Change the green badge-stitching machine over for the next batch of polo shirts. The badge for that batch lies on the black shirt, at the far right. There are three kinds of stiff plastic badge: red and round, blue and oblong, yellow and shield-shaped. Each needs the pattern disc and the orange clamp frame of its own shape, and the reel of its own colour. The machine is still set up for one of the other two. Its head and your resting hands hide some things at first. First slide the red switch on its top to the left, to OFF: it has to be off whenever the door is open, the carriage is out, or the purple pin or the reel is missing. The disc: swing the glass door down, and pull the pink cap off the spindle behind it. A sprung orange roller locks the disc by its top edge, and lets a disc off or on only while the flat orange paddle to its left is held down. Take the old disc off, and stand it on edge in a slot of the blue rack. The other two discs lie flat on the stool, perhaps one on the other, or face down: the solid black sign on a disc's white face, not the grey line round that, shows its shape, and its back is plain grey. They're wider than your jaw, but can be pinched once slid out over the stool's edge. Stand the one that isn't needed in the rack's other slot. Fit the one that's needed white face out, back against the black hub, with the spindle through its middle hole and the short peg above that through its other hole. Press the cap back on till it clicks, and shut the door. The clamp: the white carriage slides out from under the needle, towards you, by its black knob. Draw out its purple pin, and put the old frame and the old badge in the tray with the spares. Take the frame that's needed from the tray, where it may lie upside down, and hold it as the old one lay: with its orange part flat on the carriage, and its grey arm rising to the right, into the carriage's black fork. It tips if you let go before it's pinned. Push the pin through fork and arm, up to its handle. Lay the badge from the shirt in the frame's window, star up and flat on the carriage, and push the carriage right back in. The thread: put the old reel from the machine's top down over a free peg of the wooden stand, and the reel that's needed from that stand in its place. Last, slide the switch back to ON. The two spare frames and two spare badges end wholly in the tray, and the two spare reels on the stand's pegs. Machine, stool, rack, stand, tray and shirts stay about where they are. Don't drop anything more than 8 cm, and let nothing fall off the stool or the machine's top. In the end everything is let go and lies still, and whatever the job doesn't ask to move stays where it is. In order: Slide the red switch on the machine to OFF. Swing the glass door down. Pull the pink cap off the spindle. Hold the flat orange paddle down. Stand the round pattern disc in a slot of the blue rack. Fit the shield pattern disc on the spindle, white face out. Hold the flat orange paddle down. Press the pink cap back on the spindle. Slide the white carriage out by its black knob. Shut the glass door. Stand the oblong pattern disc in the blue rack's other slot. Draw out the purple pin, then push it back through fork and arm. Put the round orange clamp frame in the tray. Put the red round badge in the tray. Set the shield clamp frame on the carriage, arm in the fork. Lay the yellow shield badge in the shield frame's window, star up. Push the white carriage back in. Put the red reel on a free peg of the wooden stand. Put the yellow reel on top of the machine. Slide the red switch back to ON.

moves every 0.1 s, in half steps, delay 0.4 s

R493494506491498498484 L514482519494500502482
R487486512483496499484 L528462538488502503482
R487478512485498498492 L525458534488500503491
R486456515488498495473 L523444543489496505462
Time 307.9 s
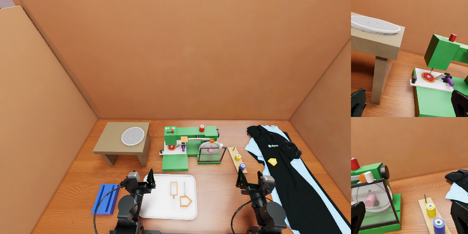C546 R580661319505501600598519495091 L454667323505509599597476497091

R485458519484500494473 L529442556485496506463
R485462521479500494487 L533446561481496506483
R488460522479500494494 L535444563483496505500
R488458524479500494494 L538442564481496506500
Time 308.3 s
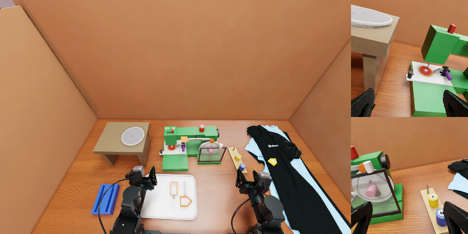C546 R578664321501514599598519496062 L459667328508521597598478496053

R486456525482500495500 L538444564483496505500
R483458526482500495500 L540442565483498505500
R483458528480500495500 L544442566481498506500
R485458527482500495500 L544440566485498505500
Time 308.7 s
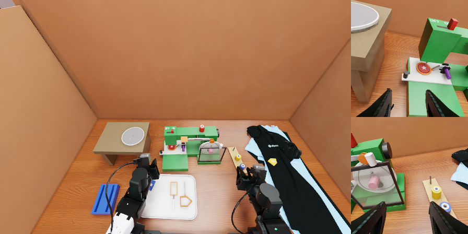C546 R574663324499530595599516495046 L465664337508537593599483498037

R484456530480500497500 L547440568485500505500
R482458530480500497500 L547446569482500503500
R480456531483500499500 L547446568484500503500
R480458531483500499500 L549448569482500503500
